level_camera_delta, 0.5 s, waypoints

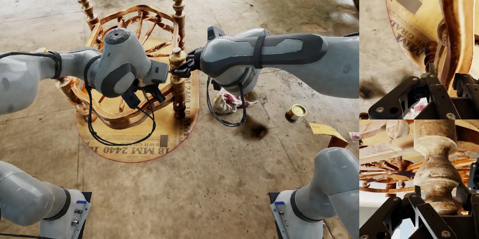R -16 535 556, -72 60 36, -45 0 -89, 52. L -88 638 479, 21 97 14, -59 1 81, 23. Camera 906, -1 86 51, 100 1 0

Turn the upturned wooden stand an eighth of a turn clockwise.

R482473492502502505460 L479485508503498500478
